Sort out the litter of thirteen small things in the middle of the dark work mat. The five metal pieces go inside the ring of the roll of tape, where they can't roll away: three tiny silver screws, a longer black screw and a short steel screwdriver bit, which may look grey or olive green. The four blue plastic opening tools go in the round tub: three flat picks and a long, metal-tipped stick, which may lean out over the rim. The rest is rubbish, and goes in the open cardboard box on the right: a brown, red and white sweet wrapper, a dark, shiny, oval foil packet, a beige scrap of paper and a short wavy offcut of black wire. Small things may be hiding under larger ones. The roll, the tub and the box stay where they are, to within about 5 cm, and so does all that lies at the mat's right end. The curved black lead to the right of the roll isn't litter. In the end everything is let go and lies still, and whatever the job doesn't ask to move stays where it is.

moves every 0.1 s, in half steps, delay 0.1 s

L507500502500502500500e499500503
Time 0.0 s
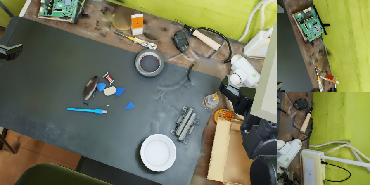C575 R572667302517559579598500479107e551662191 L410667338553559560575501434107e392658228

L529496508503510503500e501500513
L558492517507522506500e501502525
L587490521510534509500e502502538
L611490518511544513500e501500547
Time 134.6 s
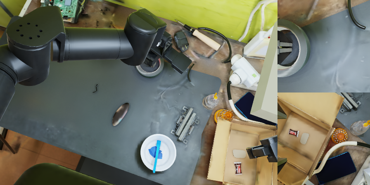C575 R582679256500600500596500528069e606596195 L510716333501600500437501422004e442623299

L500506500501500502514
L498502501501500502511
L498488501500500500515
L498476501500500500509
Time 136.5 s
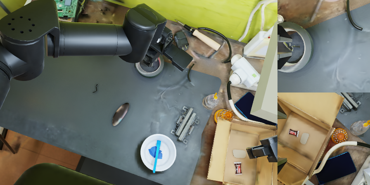C575 R582679256500600500596500528069e606596195 L509710334500600500437500423020e438620301

L401498548e419492512
L375496554497498499500e397488509
L353492552e381484502
L336484547e371478491
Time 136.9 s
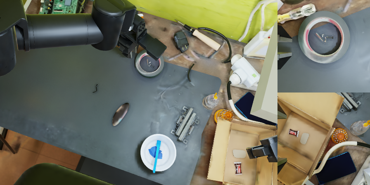C575 R582679256500600500596500528069e606596195 L488710343501600499437499422020e422618302

L327478535e366472480
L327472523e368468467
L331468511e375466458
L344466499e387466449
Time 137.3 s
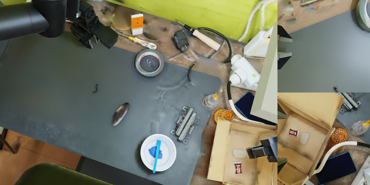C575 R582679256500600500596500528069e606596195 L453705349501600498437499422020e396613298

L363466490503500501500e403466447
L387472485e421470451
L417478484e445478461
L452484491e467486476
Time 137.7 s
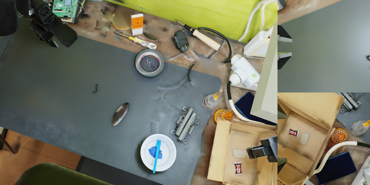C575 R582679256500600500596500528069e606596195 L427699347500600499437500422020e378607289

L483494496e488494490
hold
hold
hold
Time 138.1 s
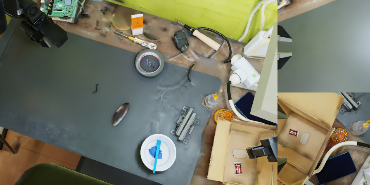C575 R582679256500600500596500528069e606597195 L423698346500600500437500422020e375605286

hold
R476494509500484500476
R453488516500468500476
R438482523500460500483
R440480523500460500500
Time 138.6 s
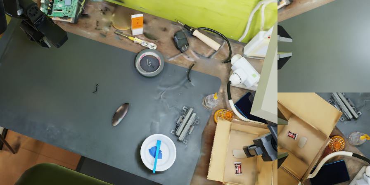C575 R576678257500600499591500542048e605597199 L423698346500600500437500422020e375605286

R438480523502460499500e493484554
R438482523502462499500e492476552
R441488520500460500500
R443492519500460500500
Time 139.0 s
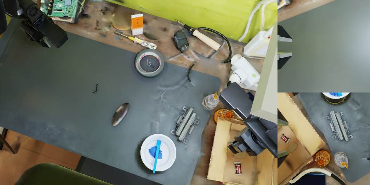C575 R564674262500600499576500565046e604595210 L423698346500600500437500422020e375605286

R439496519500460500500
R439500519502460499500
R440506516500460500500e480470555
R439512514500460500500e476462556
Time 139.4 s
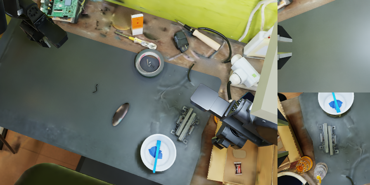C575 R552674266500600500555500583046e600594221 L423698346500600500437500422020e375605286

R446518516499460498500
R444522515499460498500
R443528513499462498500
R442534511499462498500e459474561
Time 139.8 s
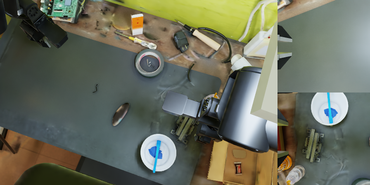C575 R539679271500600501527499596046e593588233 L423698346500600500437500422020e375605286

R445536512497462499500e454472560
R451534517499462498500
R451536517499464498500
R447536514499464498500
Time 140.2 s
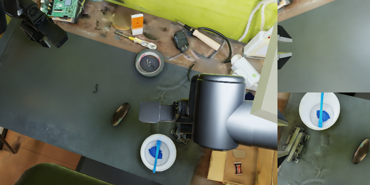C575 R528685274500600500503500600046e586586243 L423698346500600500437500422020e375605286

R448536515499464498500
R450536515499464498500
R453536516499466498500
R453534516499466498500
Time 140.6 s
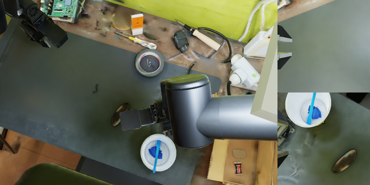C575 R517692277500600501477500597046e575586253 L423698346500600500437500422020e375605286

R454532515500468500500
R456532513498470501500
R459532511497470499500
R460530513499472498500e468532516
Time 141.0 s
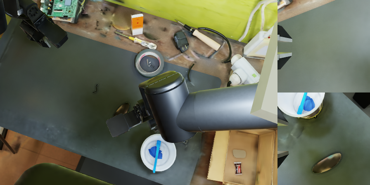C575 R507698281499600500455499589046e566587259 L423698346500600500437500422020e375605286

R464528512499474498500e475538512
R458528507498476501500
R460526509500476500500
R467526508500478500500
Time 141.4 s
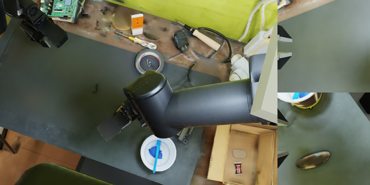C575 R498704284500600501437499577046e559594262 L423698346500600500437500422020e375605286

R469524509499480498500e487542501
R471522509499482498500e493550498
R461524504497486503500
R462522508499486503500
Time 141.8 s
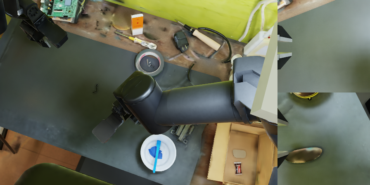C575 R493708285501600500428500569046e555599263 L423698346500600500437500422020e375605286

R469520509500488500500
R479518506499492498500e495546493
R482514505500494500500e504552488
R480514499497496503500
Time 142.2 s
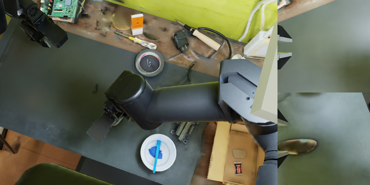C575 R487712287501600501422500563046e551605263 L423698346500600500437500422020e375605286

R484508502
R485506506500496500500e499532492
R486508503e504540488
R486510497499498503500
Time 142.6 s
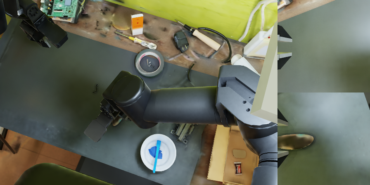C575 R485713288501600501420500560046e551610262 L423698346500600500437500422020e375605286

R487506501
R493502503
R496502501e503518492
Re505516492
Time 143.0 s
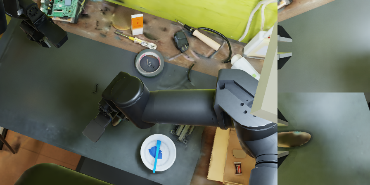C575 R483714289500600501419500559046e550613261 L423698346500600500437500422020e375605286

R499502496
hold
hold
hold
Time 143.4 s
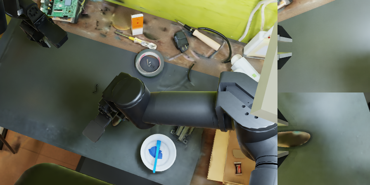C575 R483714288500600500420500559046e551615260 L423698346500600500437500422020e375605286

hold
R498520501
R496540500
R499538496
R500522496e502538482
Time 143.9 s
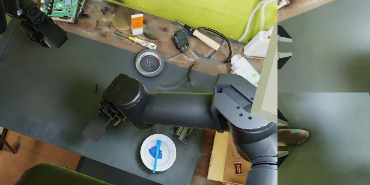C575 R482718289500600501420499560046e550617259 L423698346500600500437500422020e375605286

R501510497499498498460e507538480
R498508494496502501460
R497502499498500501465
R500502500500500500472
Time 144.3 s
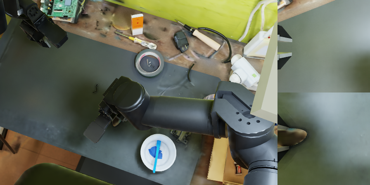C575 R482720289500600500419500559028e550622257 L423698346500600500437500422020e375605286

R502502499500500500472
R502502499500500500472
R500490500
R500478500
R500442500e526492495
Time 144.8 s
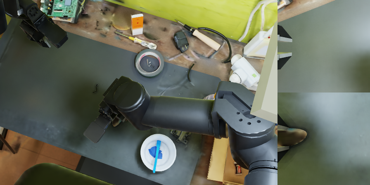C575 R482719288500600500419500559028e551622257 L423698346500600500437500422020e375605286

R499414503e535484495
R494440502
R495476504
hold
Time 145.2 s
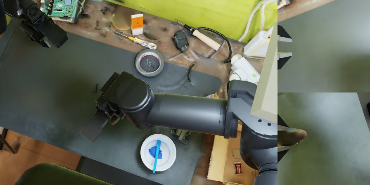C575 R482708288500600500419500559028e556620256 L423698346500600500437500422020e375605286

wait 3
R527474492500498500490
R554450484500494500490
R574430481502492499490
R577422477502492499490
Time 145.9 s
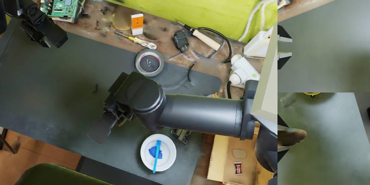C575 R490702286501600500418501557028e563615254 L423698346500600500437500422020e375605286

R581422476501490502490
R583424475501490502490
R575442478500492500490
R566458482502494499490
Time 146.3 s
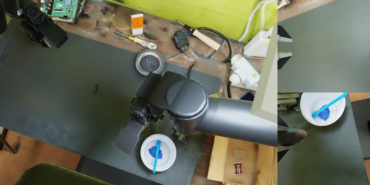C575 R506687280500600500414500551028e580605247 L423698346500600500437500422020e375605286

R556468483502494499490
R561474479500492500490
R566480477500492500490
R565484480500494500490
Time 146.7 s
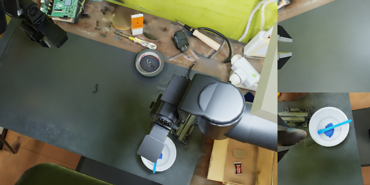C575 R518681276500600500411500546028e590599238 L423698346500600500437500422020e375605286

R562490478500494500490
R567494479500494500490
R564496478500494500490
R565496480500494500490
